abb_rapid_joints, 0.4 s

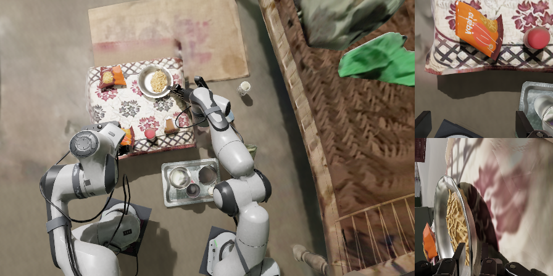R joints 19 60 17 -73 74 150 -26, 689 244 174, 18 82 -54, -12 -52 -84, 21. L joints 31 -50 -15 -157 -12 107 -5, 287 344 401, 0 0 -100, 48 -88 0, 88. Camera 289 115 1386, 17 -10 -98, 28 -95 15
T_ROB_R: MoveAbsJ [18.9,60.0,17.5,-73.3,73.7,149.6,-26.5], vmax, fine, tool0;
T_ROB_R: g_MoveTo 21.4;
T_ROB_L: MoveAbsJ [30.7,-49.8,-15.0,-157.0,-11.8,107.3,-4.8], vmax, fine, tool0;
T_ROB_L: g_MoveTo 88.4;

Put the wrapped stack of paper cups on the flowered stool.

T_ROB_R: MoveAbsJ [13.9,47.8,16.0,-86.7,72.3,146.6,-28.0], vmax, fine, tool0;
T_ROB_R: g_MoveTo 75.6;
